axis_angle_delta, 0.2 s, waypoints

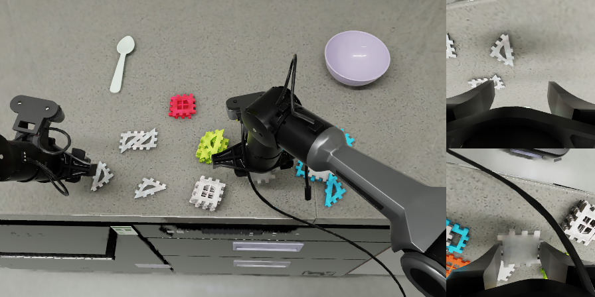R 291 -46 61, 9 10 -99, -19 98 8, 47. L 288 299 90, 43 -13 -89, 20 98 -5, 62. Camera 4 -5 715, 45 4 -89, 2 -100 -3

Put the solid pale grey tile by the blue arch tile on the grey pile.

right position: -1.5 3.3 0.1; rotation: -0.03 0.00 1.00 31.5; gripper: 0.2
left position: 0.0 0.0 0.0; gripper: 6.2
